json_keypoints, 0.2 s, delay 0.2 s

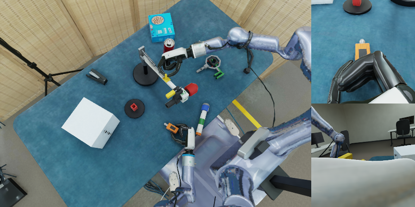R 464 11 243, -45 89 7, 87 46 -18, 8, tips -19 97 105, -41 104 134, -31 76 72, -48 78 65, -63 79 55. L 282 97 16, 75 21 -63, 27 -96 -1, 41, tips 11 91 119, 31 123 141, 28 79 84, 44 75 72, 59 76 62. Camera 242 261 920, 22 -19 -96, -65 -76 0
{"right": {"points": [518.4, -95.8, 234.6, 452.4, 4.7, 245.7, 476.6, 17.3, 240.7], "thumb": [-19.3, 97.0, 104.9], "index": [-40.9, 104.1, 133.9], "middle": [-30.5, 76.3, 72.2], "ring": [-47.6, 78.1, 65.2], "little": [-62.7, 79.4, 54.7]}, "left": {"points": [192.4, 71.1, 91.3, 290.2, 67.3, 15.6, 274.1, 125.8, 16.1], "thumb": [11.1, 91.3, 119.1], "index": [30.9, 123.3, 140.8], "middle": [28.5, 79.2, 83.7], "ring": [43.7, 74.6, 72.3], "little": [58.9, 76.4, 61.9]}}

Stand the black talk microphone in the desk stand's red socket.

{"right": {"points": [518.3, -95.7, 234.5, 455.6, 6.5, 244.8, 473.0, 15.6, 241.2], "thumb": [-19.5, 96.9, 105.3]}, "left": {"points": [183.9, 67.4, 108.7, 284.2, 59.9, 34.6, 266.3, 126.9, 36.1], "thumb": [11.0, 91.6, 118.7], "index": [30.9, 122.7, 140.6]}}
